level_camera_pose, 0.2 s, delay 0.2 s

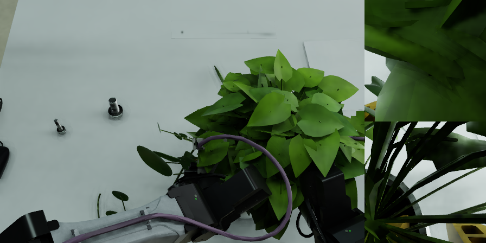R 217 743 312, -8 60 79, 99 14 0, 35. L 64 744 315, 7 60 79, 99 -12 0, 35. Camera 876, 0 88 48, 100 0 0
R554686328492560579599514500035 L516686329507560579599488500035

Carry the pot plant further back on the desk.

R554686328492560579599514500000 L516686329508560580599487500000
